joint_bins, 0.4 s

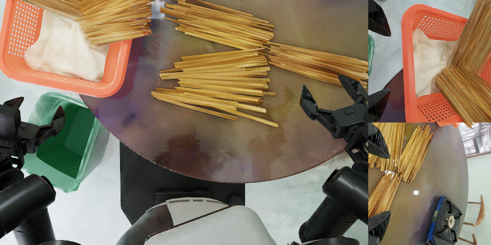R joints 19 -6 -29 -152 18 71 61, 369 -338 199, 77 23 -59, 25 -97 -4, 92. L joints 28 16 27 -151 -21 76 -56, 322 385 142, 64 -10 -76, -24 -97 -8, 92. Camera 295 34 1040, -4 -3 -100, -1 -100 3

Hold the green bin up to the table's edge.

128 128 128 128 128 128 128 255 180 170 109 162 78 143 116 255
